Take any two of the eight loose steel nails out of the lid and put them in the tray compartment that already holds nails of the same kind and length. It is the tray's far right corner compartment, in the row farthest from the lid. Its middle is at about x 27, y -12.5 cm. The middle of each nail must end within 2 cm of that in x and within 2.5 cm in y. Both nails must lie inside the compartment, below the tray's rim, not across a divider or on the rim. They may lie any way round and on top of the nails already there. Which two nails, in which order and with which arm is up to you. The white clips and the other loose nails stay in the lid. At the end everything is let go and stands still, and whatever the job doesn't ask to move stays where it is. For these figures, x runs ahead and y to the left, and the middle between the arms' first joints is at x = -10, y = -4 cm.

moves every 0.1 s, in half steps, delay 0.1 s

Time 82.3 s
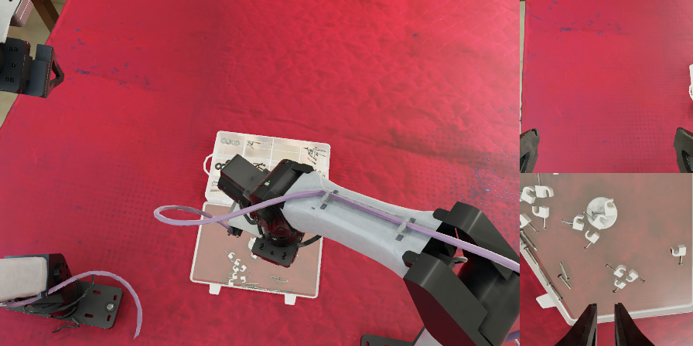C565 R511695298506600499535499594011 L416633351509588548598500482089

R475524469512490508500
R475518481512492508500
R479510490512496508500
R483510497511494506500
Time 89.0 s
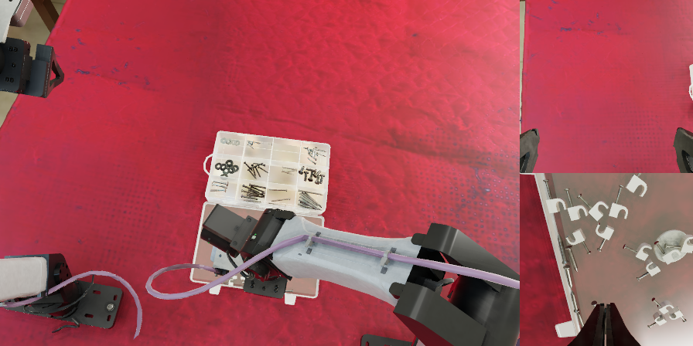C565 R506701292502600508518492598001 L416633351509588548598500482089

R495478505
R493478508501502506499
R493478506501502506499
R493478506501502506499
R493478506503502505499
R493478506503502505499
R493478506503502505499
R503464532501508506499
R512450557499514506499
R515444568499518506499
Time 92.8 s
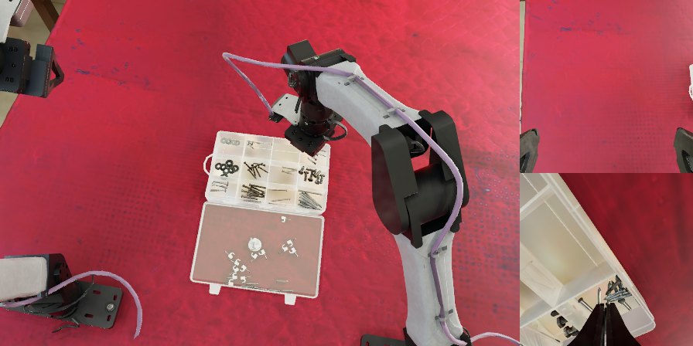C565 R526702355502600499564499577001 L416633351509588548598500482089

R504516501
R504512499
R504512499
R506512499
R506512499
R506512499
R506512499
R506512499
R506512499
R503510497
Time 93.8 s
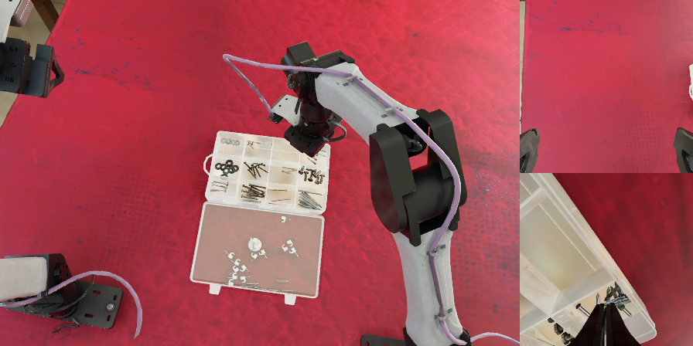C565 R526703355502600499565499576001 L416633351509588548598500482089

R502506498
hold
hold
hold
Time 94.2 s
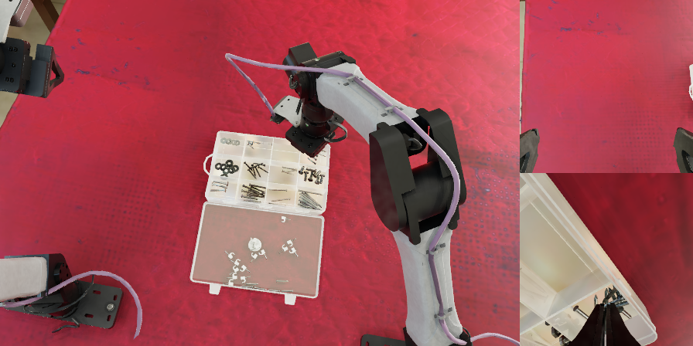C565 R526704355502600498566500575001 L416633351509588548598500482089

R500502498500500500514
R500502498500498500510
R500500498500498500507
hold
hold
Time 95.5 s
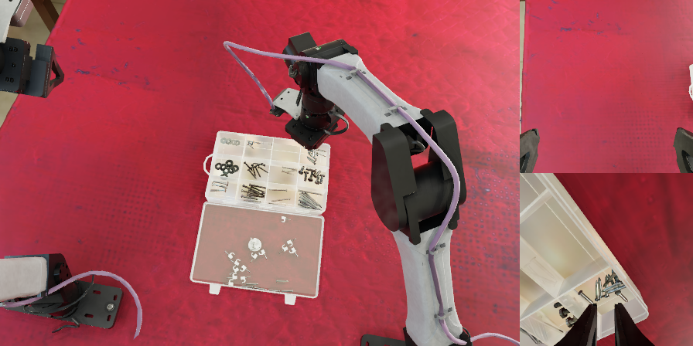C565 R526695357502600498566501575029 L416633351509588548598500482089

R517384476500500500520
R521394473
R518420480
R513442485
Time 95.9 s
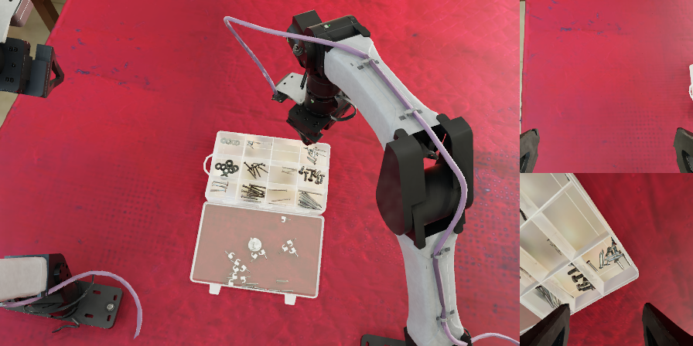C565 R528684354502600496567501574049 L416633351509588548598500482089

R507456492
R503460497505498503500
R502460502507498503500
R502462502507498503500
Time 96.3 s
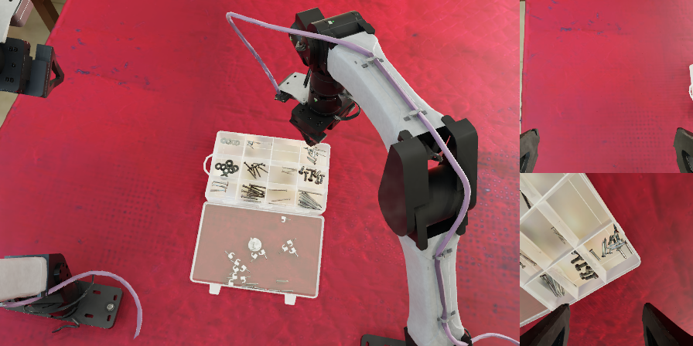C565 R528683353503600495567502574049 L416633351509588548598500482089

R500462502507498503500
R500462502509498502500
R501462504509498502500
R501462504509498502500
R501462504509498502500
R501462504509498502500
R501462504509498502500
R500466502507498503500
R502472502507498503500
R502486500
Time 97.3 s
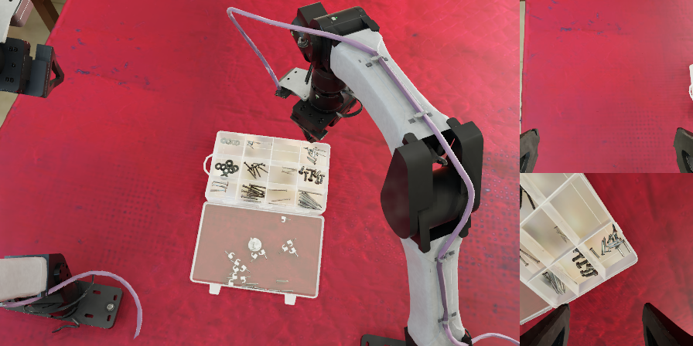C565 R528678354501600498567501575049 L416633351509588548598500482089

hold
R502504500
R502506500
R502506500
R502506500
R502506500
R502506500
R502504500
R502504498
R502504498
R502504498
R502506498
R502506498
R500504498
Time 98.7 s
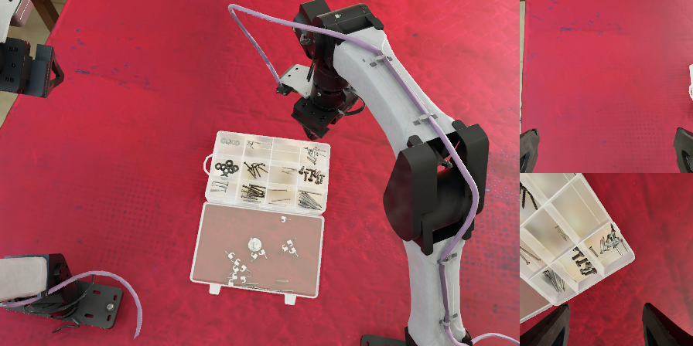C565 R528678354501600499566500575049 L416633351509588548598500482089

hold
hold
hold
hold
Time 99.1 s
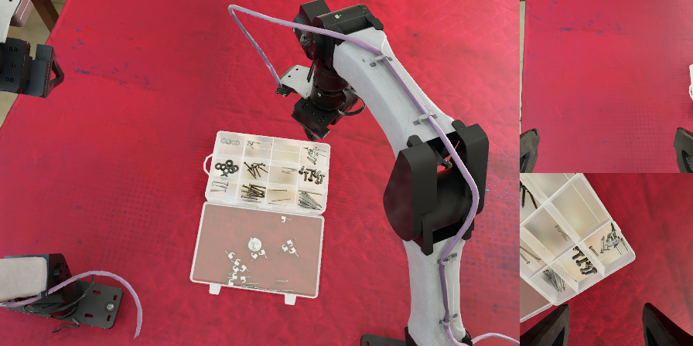C565 R528678354501600498566500575049 L416633351509588548598500482089

hold
hold
hold
hold
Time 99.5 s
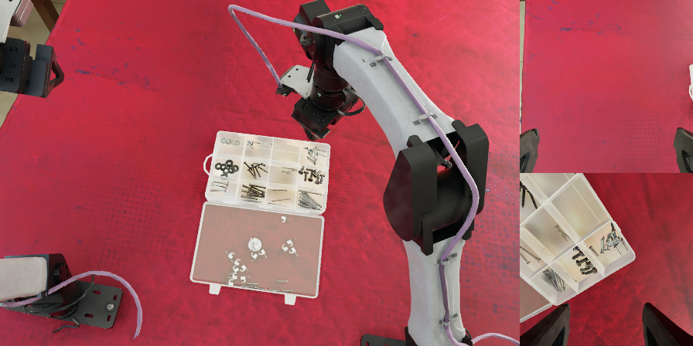C565 R528678354501600498566500575049 L416633351509588548598500482089

done
